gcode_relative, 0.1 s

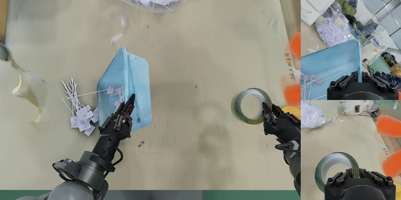R 449 -328 177, 73 0 -68, 0 -100 0, 19. L 454 54 249, 90 -38 -23, -9 -67 74, 11. Camera 296 3 853, 24 0 -97, 0 -100 -1

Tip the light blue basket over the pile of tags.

T1 G91 G1 X0.0 Y0.0 Z0.0 A0.0 B0.0 C0.0 S0.0
T2 G91 G1 X-1.2 Y10.8 Z6.8 A-3.2 B-0.5 C0.1 S0.0
